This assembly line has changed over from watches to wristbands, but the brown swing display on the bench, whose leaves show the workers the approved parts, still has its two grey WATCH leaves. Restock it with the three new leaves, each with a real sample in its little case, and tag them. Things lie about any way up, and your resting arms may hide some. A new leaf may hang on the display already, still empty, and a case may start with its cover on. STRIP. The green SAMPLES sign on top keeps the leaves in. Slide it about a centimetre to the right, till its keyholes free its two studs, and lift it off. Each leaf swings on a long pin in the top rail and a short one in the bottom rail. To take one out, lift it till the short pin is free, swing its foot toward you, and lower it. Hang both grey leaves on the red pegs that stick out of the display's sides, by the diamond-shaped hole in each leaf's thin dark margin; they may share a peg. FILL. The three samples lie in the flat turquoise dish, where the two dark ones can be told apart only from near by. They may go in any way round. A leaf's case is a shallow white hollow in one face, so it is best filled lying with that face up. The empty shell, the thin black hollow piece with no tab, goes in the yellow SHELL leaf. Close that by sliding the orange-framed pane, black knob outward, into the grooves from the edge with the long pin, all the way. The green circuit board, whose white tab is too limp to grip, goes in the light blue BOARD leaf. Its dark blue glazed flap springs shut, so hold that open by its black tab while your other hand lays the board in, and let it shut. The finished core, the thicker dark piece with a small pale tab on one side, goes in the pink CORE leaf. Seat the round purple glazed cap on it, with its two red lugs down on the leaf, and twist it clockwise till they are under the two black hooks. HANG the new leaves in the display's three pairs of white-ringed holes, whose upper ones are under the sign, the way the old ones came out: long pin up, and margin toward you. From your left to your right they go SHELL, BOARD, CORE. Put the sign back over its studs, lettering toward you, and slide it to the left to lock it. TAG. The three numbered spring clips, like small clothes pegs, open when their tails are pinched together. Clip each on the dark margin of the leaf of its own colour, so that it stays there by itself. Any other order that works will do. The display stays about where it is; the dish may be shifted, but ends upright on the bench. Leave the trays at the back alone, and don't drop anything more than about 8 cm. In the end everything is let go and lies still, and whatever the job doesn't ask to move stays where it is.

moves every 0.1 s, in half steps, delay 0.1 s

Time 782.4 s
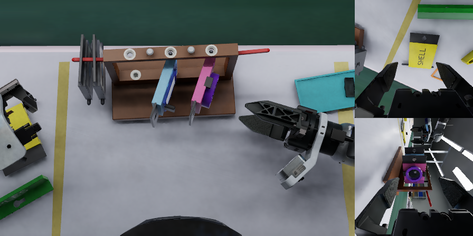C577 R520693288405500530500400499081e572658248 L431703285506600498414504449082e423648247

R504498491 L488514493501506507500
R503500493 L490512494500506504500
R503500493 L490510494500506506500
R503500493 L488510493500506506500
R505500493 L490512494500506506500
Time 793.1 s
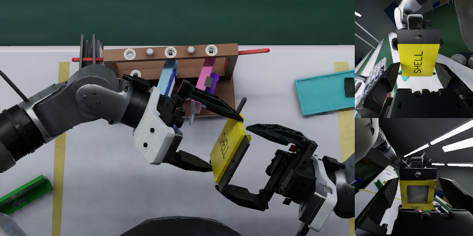C577 R512661266412455518541449576081e574651248 L513669271591527468458552425072e435652260

Re497492507
R499504497
R500506496
hold
hold
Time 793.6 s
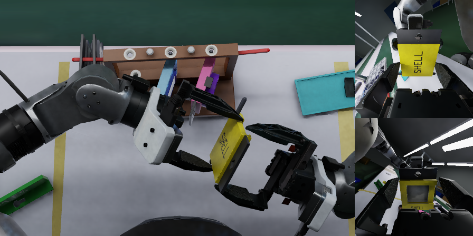C577 R512661266412455518541449576081e573651248 L513669271591527468458552425072e435652260

hold
hold
R500500500500500500460
R500500500500500500460
R500500500500500500460
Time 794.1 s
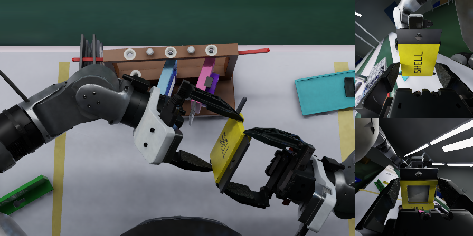C577 R512661266412455518541449576072e573651248 L513669271591527468458552425072e435652260

R500500500500500500460
R500500500500500500460
hold
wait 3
L500500500498500499514
L500500500498500499512
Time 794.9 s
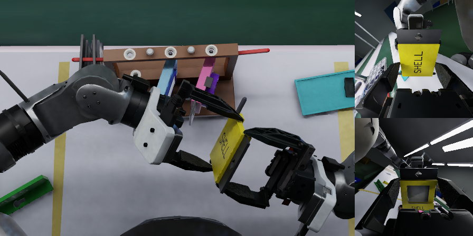C577 R512661266412455518541449576072e573651249 L513669271591527468458552425072e435652260

L500500500500500500510
hold
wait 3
L491498505
L486496507
L482494506
